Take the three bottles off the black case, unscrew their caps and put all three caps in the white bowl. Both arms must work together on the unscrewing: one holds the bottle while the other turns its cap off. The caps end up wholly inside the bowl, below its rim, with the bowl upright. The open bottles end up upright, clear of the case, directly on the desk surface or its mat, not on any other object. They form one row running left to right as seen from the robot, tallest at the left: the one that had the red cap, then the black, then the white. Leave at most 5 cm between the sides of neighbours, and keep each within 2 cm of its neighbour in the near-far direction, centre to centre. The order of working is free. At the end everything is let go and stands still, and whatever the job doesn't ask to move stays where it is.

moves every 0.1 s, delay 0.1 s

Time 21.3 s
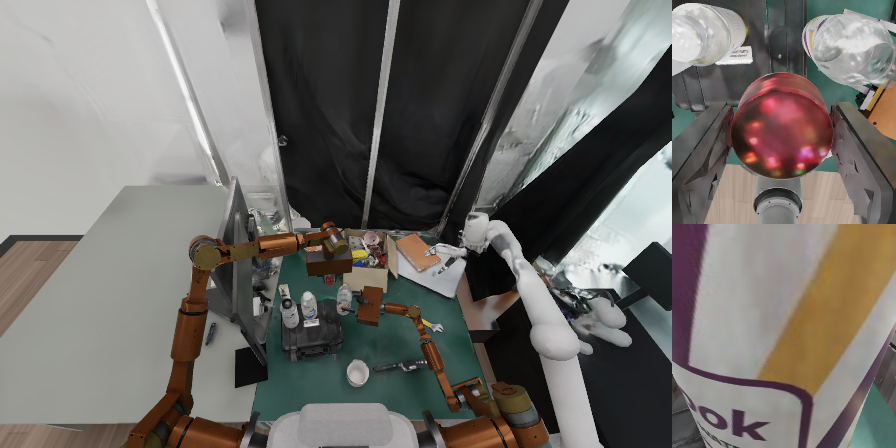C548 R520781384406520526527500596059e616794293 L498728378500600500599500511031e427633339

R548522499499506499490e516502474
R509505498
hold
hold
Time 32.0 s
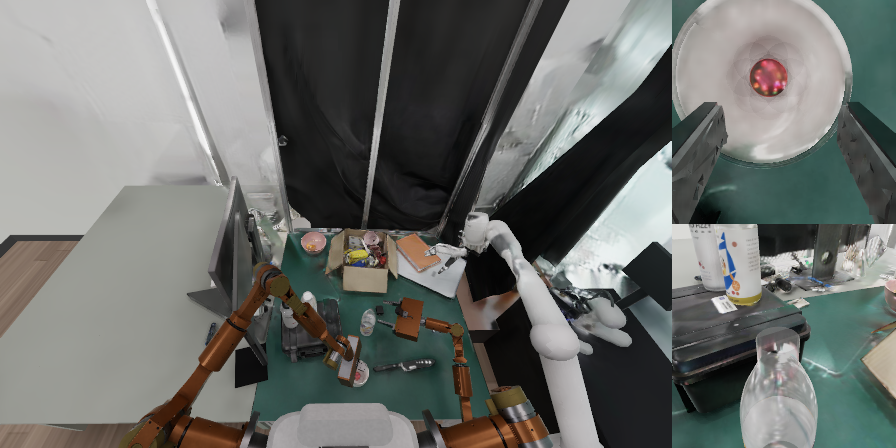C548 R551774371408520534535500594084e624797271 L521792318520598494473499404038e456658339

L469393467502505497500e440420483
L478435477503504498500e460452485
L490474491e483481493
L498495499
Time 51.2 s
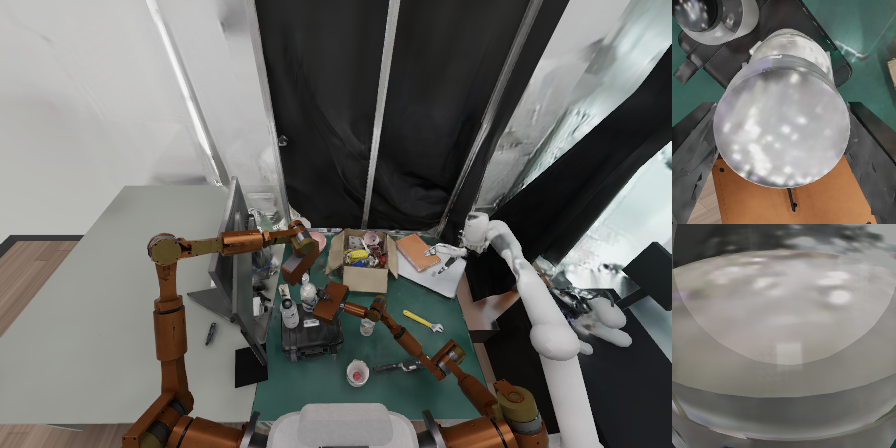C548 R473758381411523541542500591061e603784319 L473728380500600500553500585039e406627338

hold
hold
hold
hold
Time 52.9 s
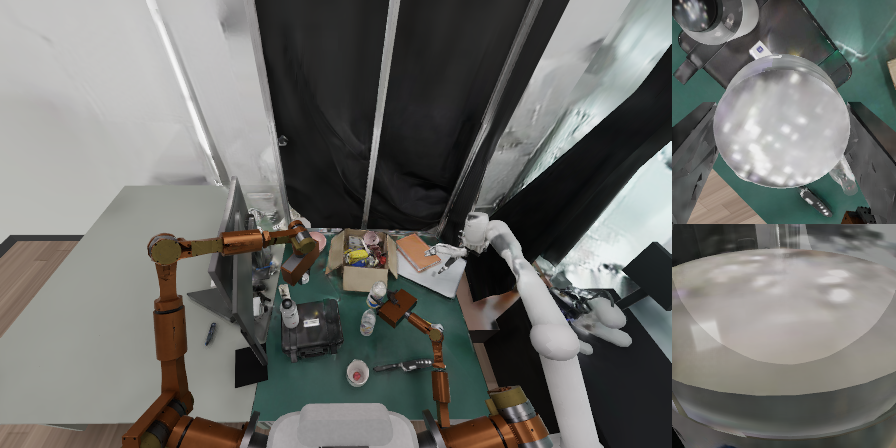C548 R559782394435516574576507565061e603797261 L473728380500600500553500585039e406627338

R580538476499512493490e499495458
R561527478499509495490e499495469
R535516486499505497490e499497482
R512506494e500499493
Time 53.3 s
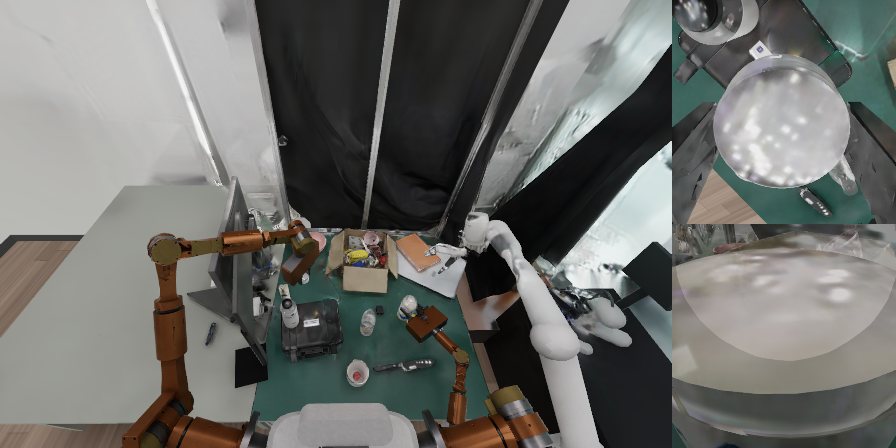C548 R587794386448522582585501553061e602795247 L473728380500600500553500585039e406627338

R502501498
hold
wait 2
R500508496e499499495
R504524487e499497484
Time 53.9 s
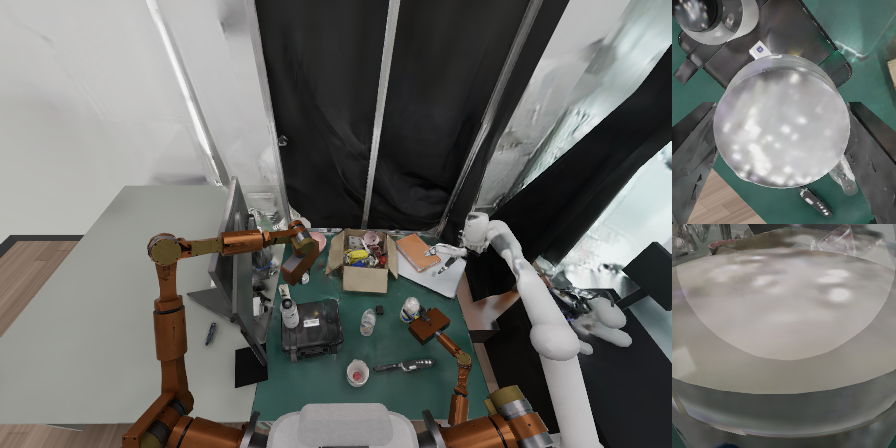C548 R587795386448521583584500554061e602795244 L473728380500600500553500585039e406627338

R507536479e500495477
R507530482e501495481
R503514491e501498492
R501503498
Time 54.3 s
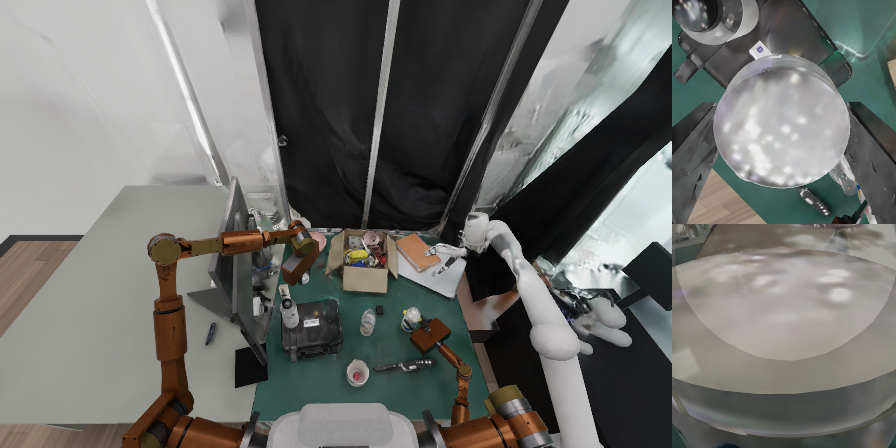C548 R590806379448522582585501553061e603793239 L473728380500600500553500585039e406627338

hold
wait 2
R500502498
R501504497
R501504497e522500492
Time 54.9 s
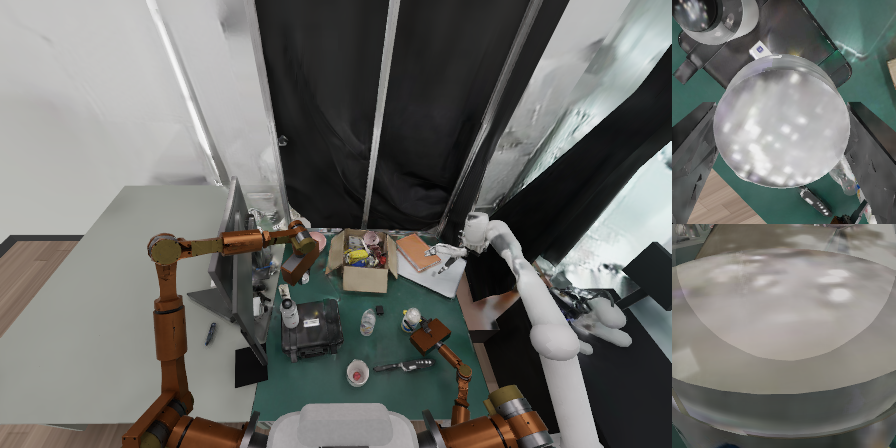C548 R590806379448522582584500554061e604793238 L473728380500600500553500585039e406627338

R501504497e529499490
R502504497
R502504497
R501503498e516499495
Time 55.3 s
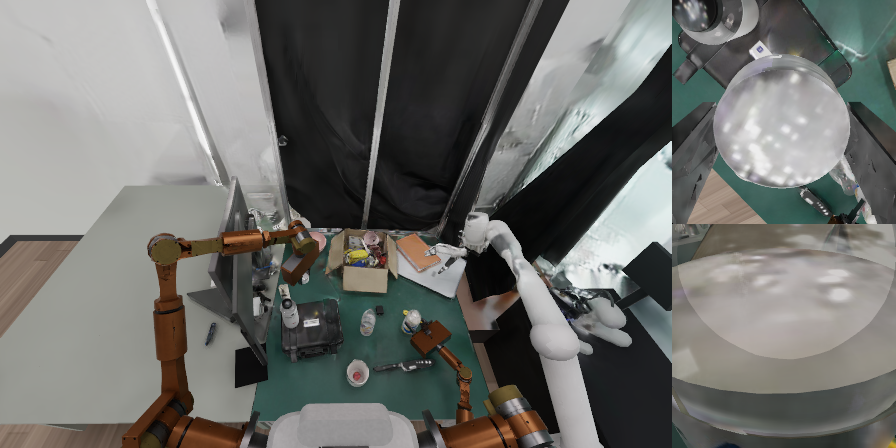C548 R590808377448522583585500553061e611793235 L473728380500600500553500585039e406627338

R500502498e520499495
R501503498
R502503499
R500503500e512499499
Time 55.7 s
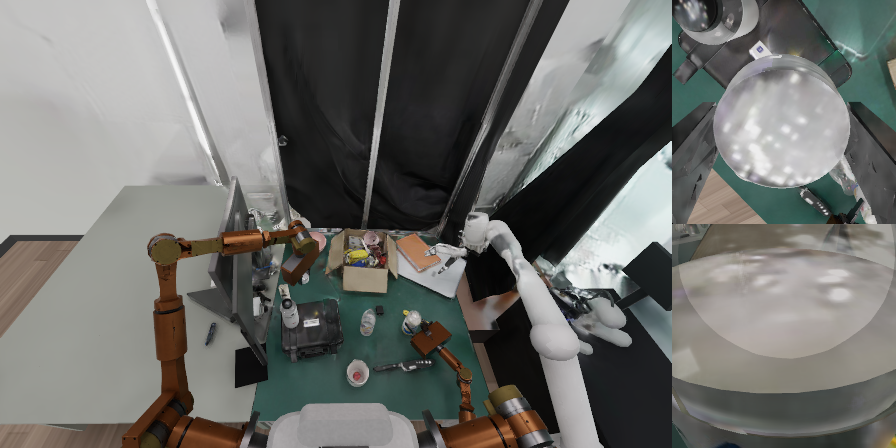C548 R591809377448522583585500553061e615792233 L473728380500600500553500585039e406627338

Re515499498
R501502500
R500503500
R500503500
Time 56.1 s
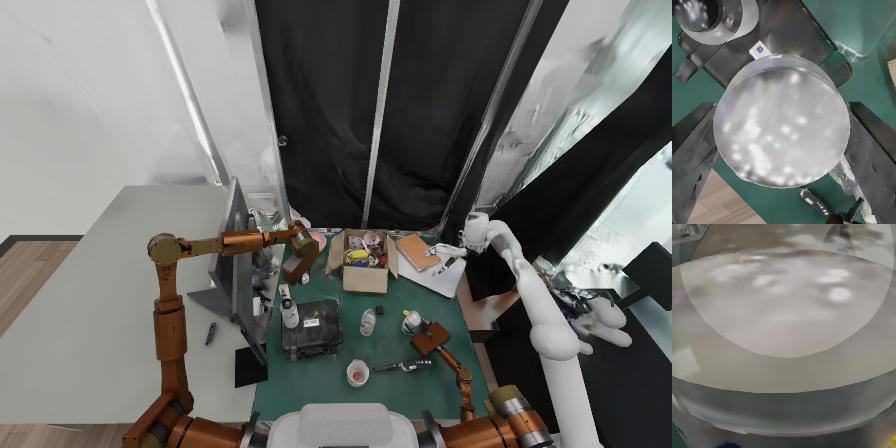C548 R591810377448521582585500553061e619792233 L473728380500600500553500585039e406627338

R500502500e511499499
R500502500e513499499
R499503499
R500503499
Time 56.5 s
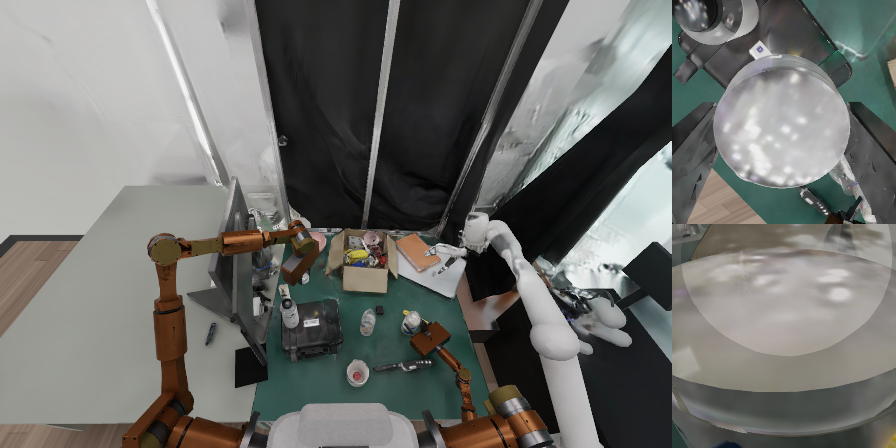C548 R590810377448521583584501553061e621792233 L473728380500600500553500585039e406627338

R500502500
hold
Re506499500
Re505499500
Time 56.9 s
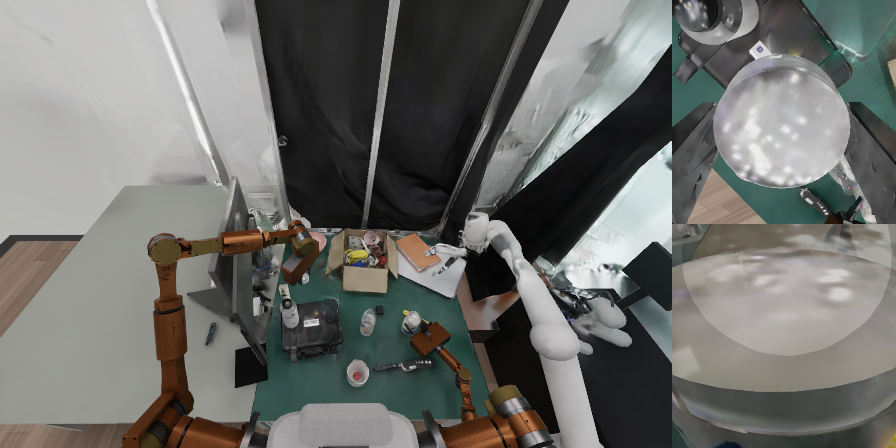C548 R590810377448521583584501553061e621792233 L473728380500600500553500585039e406627338

hold
hold
hold
hold
R500500500500500500523
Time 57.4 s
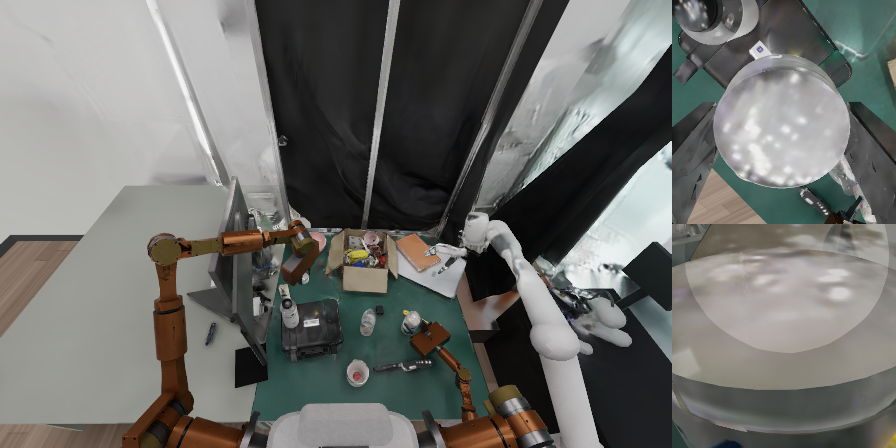C548 R590810377448521583584500554061e622792233 L473728380500600500553500585039e406627338

R500500500500500500524
R500500500500500500510
hold
hold
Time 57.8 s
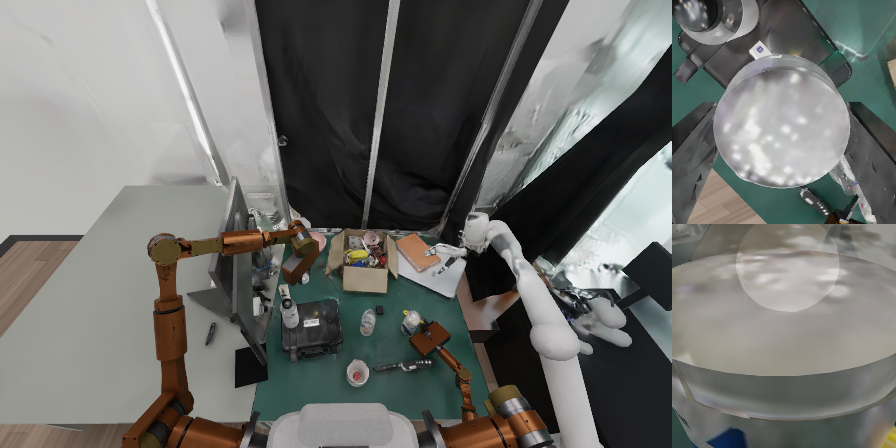C548 R590810377448521583584500554084e622792233 L473728380500600500553500585039e406627338

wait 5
R501491499e499500499
R503470496501499501500e496499497
R506449490502498502500e492498495
R510440484e488498493
R512444480500501499500e488497492
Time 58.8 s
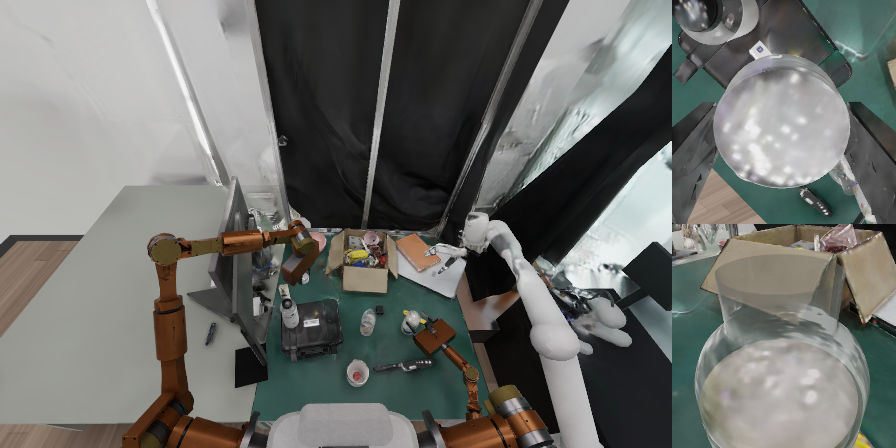C548 R593792373446518582584501555084e620791231 L473728380500600500553500585039e406627338

R511456481499502498500e490497493
R508476487e494499496
R504492495e497499499
hold
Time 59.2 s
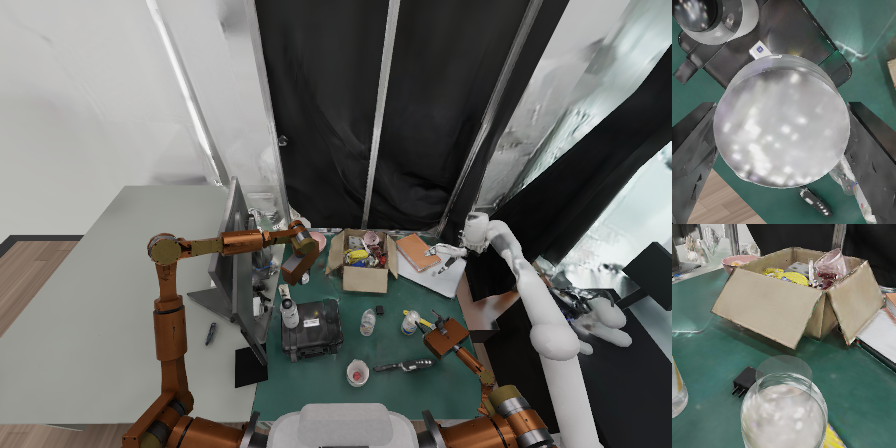C548 R596779368448520583584500554084e617790229 L473728380500600500553500585039e406627338

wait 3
L501501500500501500490e501500500
L503504500501505501490e505501501
L507510501502509501490e509502502
L511515501503514502490e514504502
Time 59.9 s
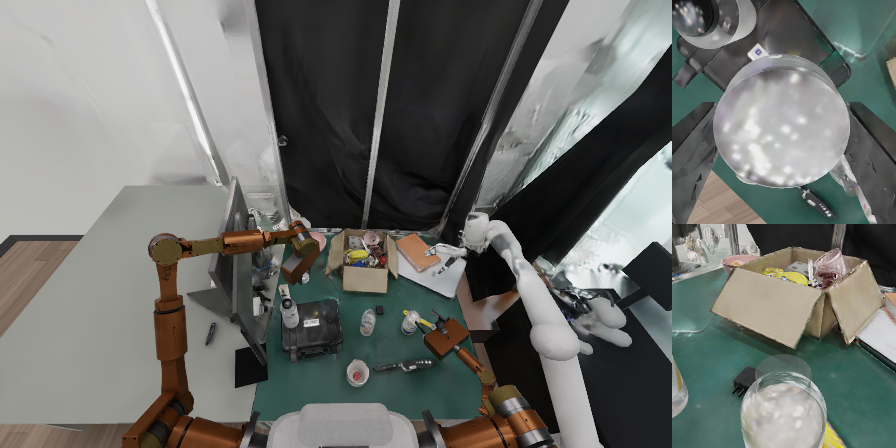C548 R596779368448520583584500554084e617790229 L475729381500600502558498581039e408628338

L514519500503518503490e519506503
L517524499503522503490e523507503
L519527498504525503490e525508503
L522530496504529504490e528510503
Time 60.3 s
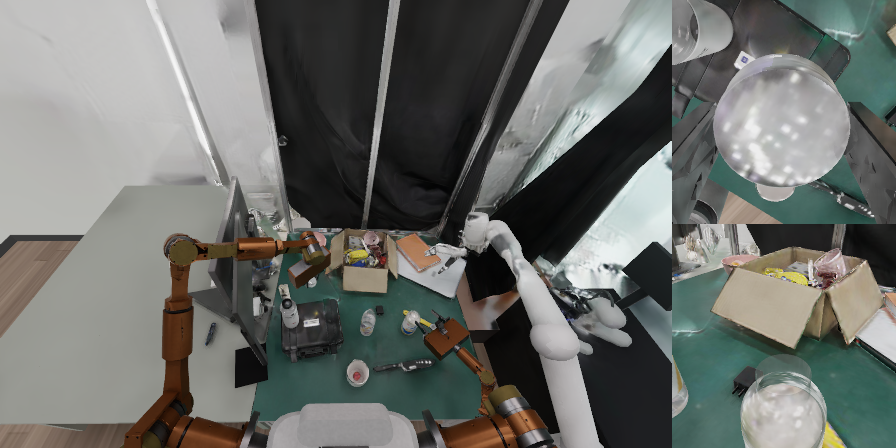C548 R596779368448520583584500553084e617790229 L482738381497600508581497558039e417631339

L525535493504533505490e532513503
L528538490504535505490e534515502
L529540486503537505490e535516501
L530540483502538505490e535518500
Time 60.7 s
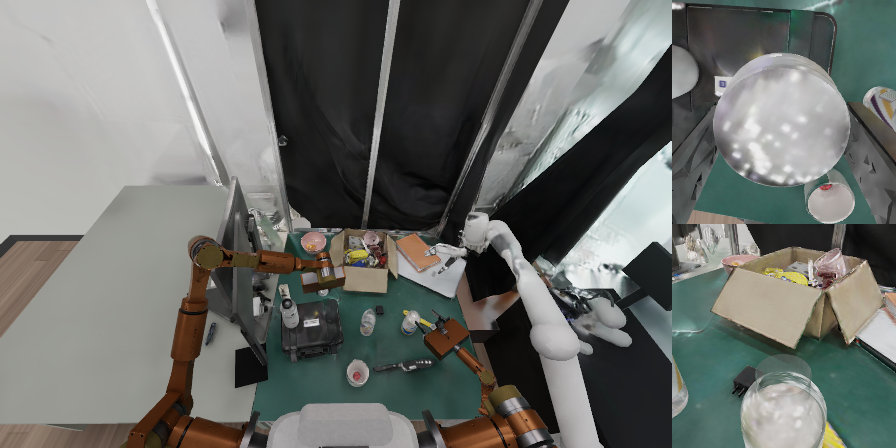C548 R596779368448520583584500554084e617790229 L494754377497599516600502509039e430636340

L531541479502540506490e536519499
L530544474502542506490e536521497
L529543469500541505490e534521496
L529544464499541505490e534522495
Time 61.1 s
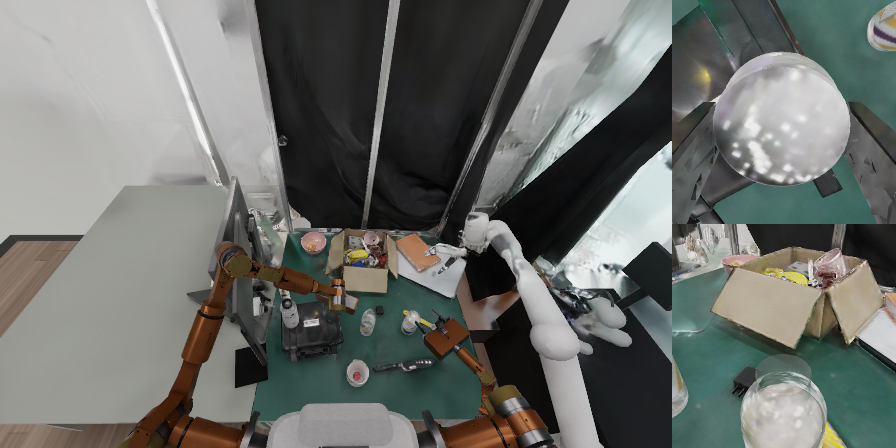C548 R596779368448520583584500554084e617790229 L507771367500598519586510449039e445645340

L527544461499541504490e533523493
L524541459499540503490e530521493
L521540456499539503490e529522492
L518537455498536503490e527521491
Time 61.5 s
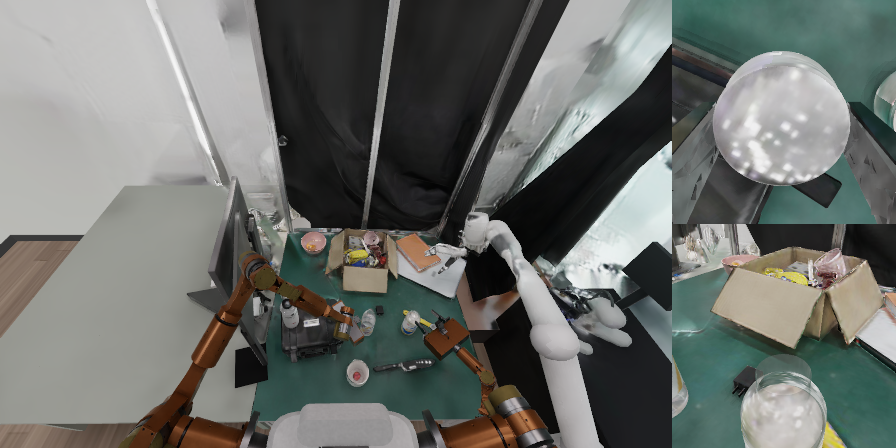C548 R596779368448520583584500554084e617790229 L518789350506598517540513409039e458654337

L515534455498534502490e524520491
L512530457498531501490e521518491
L509525461498526501490e518516492
L507522465498523501490e515514492
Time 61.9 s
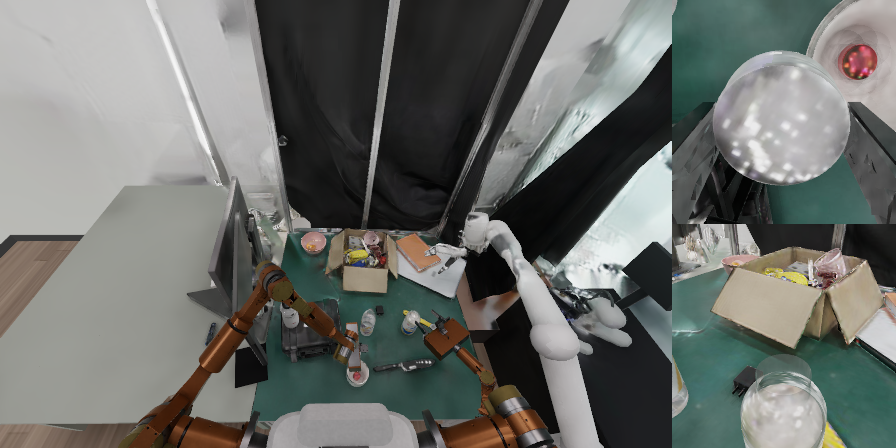C548 R596779368448520583584500554084e617790229 L524801333510599511495511401039e467661334

L504517473498518500490e512511494
L503511480499512500490e508508496
L501507488499507500490e505505497
L500503495499503500490e502502499
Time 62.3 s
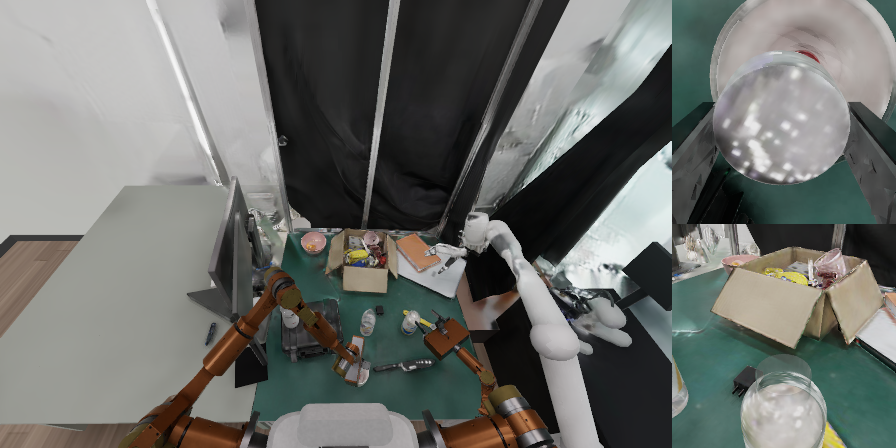C548 R596779368448520583584500554084e617790229 L526807324512599506475509404039e471665332

hold
hold
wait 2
L502517500497498499490e501516506
L503550500492494496490e500545516
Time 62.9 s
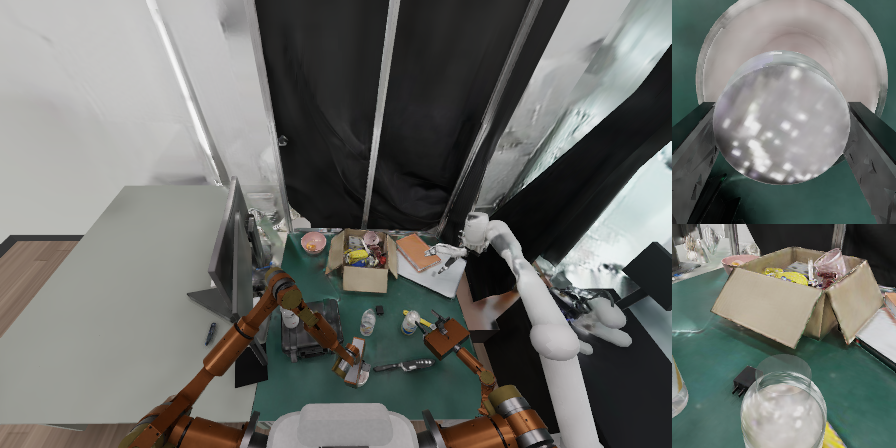C548 R596779368448520583584500554084e617790229 L526809323513599504476507403039e471669333

L500557498491493496490e499552517
L497531496495497498490e499528509
L499507498
hold
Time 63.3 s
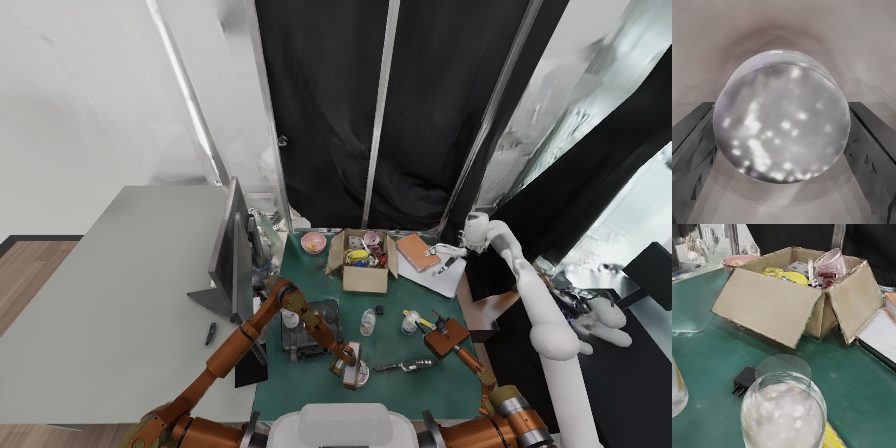C548 R596779368448520583584500554084e617790229 L526824323516599497481500402039e471681337

hold
hold
L500500500500500500514
L500500500500500500507
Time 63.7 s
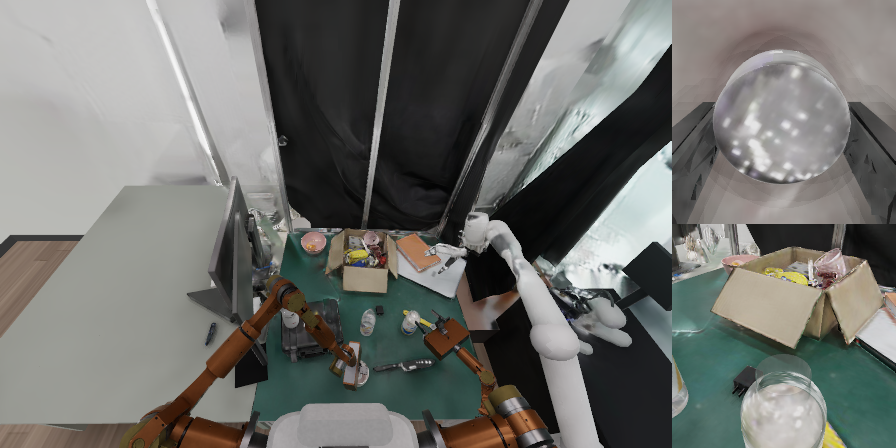C548 R596779368448520583584500554084e617790229 L526824323516599497481500402047e471681337

hold
hold
hold
hold
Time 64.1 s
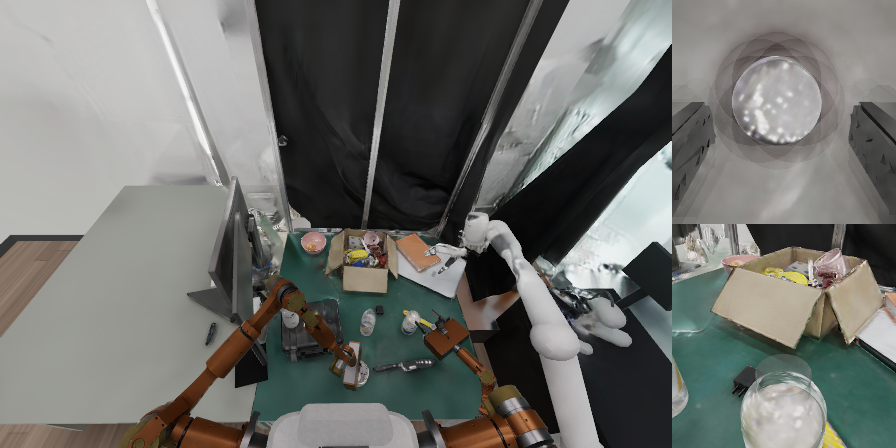C548 R596779368448520583584500554084e617790229 L526824323516599497481500402047e471680337

hold
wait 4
L500484500498497500500e491489505
L500441497495491497500e473455511
L498394490492487493500e453418509
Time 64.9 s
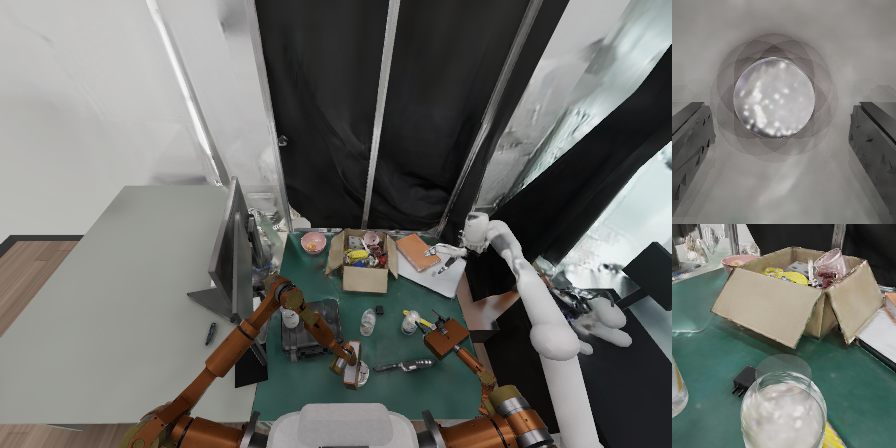C548 R596779368448520583584500554084e617790229 L526814322518598495487497401046e464670338

L494370477491489490500e439401499
L490379469493493490500e438410489
L489419474496497494500e456441487
L496467491e481477493
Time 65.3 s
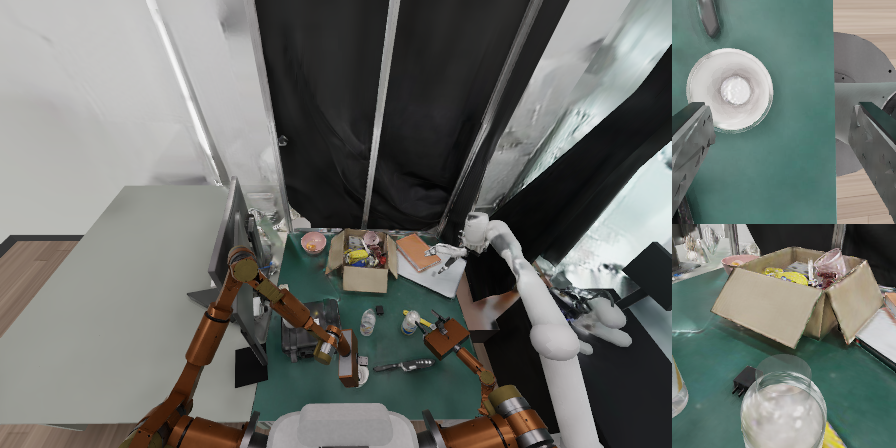C548 R596779368448520583584500554084e617790229 L522767310531594487498487401046e446642337

L500493499
hold
hold
hold
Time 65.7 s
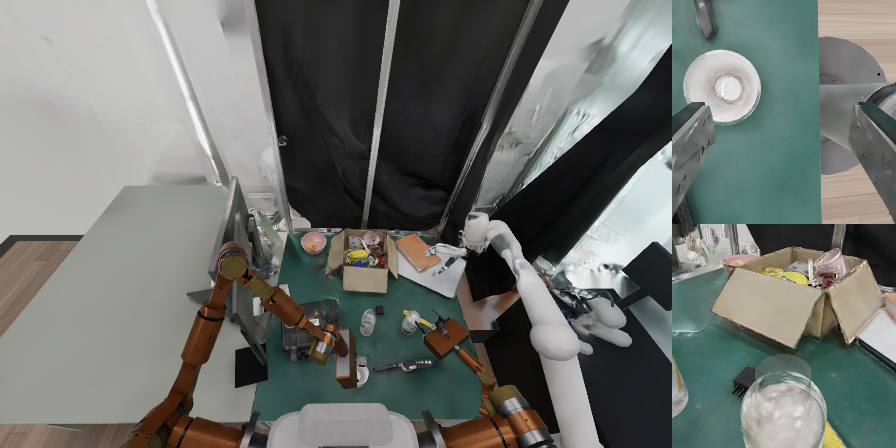C548 R596779368448520583584500554084e617790229 L522766310531594487498487401046e440637336

hold
L494498515502498501500e494497501
L477493552506494505500e479489502
L451484592511490509500e459480503
L426474610511486512500e444476503
L404466609507483515500e433476501
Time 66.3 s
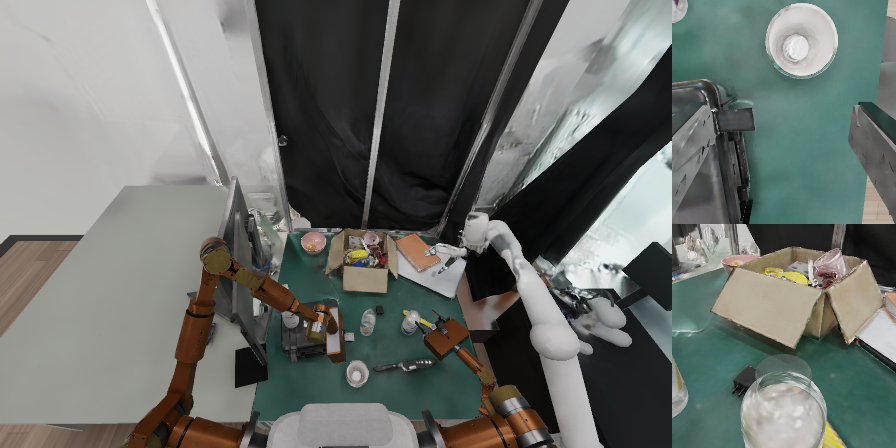C548 R596779368448520583584500554084e617790229 L501761343519598502511500401046e427631337

L393464588501482514500e431480498
L398468561497484511500e435485495
L420476535495489507500e449491494
L450485516495493503500e467495495
